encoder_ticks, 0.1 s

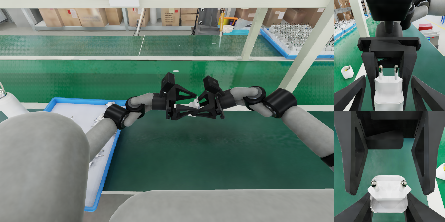R joints -3 48 -13 -130 12 18 -64, 463 -35 127, 8 86 -50, 99 -1 13, 35. L joints -4 39 -22 -117 26 -3 -61, 459 -29 164, 0 -100 -6, -99 1 -14, 58. Torso joints 570. Base. Camera 64 59 539, 69 0 -72, -1 -100 -1
2018,2600,1903,569,2187,2254,1325,35,1997,2496,1796,720,2340,2017,1360,58,570,0,0,2048

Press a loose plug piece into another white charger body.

2041,2625,1944,568,2215,2237,1319,0,2011,2537,1829,696,2349,1995,1362,59,570,0,0,2048
